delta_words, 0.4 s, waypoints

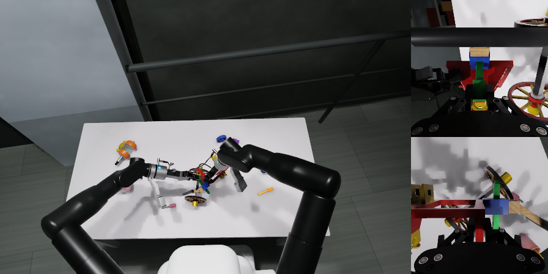R 14 1092 369, -32 94 -9, -64 -28 -72, 12. L -48 1103 371, 88 47 1, -47 88 10, 16. Camera 1277, 0 89 46, 100 0 0

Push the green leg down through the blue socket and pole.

R left 1 up 1 tipaway 0 close 12 L right 7 down 6 near 9 ccw 1 tipright 1 close 16
